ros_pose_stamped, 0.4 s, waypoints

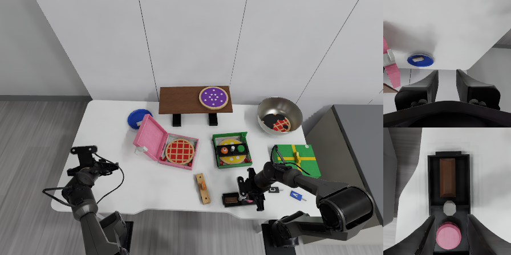R 136 -188 67, -3 31 -95, 100 7 0, 30. L 219 374 209, 66 14 -74, -15 99 5, 25. Camera -131 37 982, 54 -1 -84, -1 -100 0
right_pose: {position: {x: 0.1364, y: -0.1884, z: 0.0667}, orientation: {x: -0.675, y: -0.721, z: -0.105, w: 0.116}}
right_gripper: {position: 0.0297}
left_pose: {position: {x: 0.2190, y: 0.3741, z: 0.2092}, orientation: {x: -0.062, y: 0.929, z: 0.050, w: 0.360}}
left_gripper: {position: 0.0249}

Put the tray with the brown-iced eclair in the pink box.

right_pose: {position: {x: 0.1356, y: -0.1765, z: 0.0305}, orientation: {x: -0.672, y: -0.724, z: -0.102, w: 0.119}}
right_gripper: {position: 0.0304}
left_pose: {position: {x: 0.2191, y: 0.3743, z: 0.2093}, orientation: {x: -0.062, y: 0.929, z: 0.050, w: 0.360}}
left_gripper: {position: 0.0253}
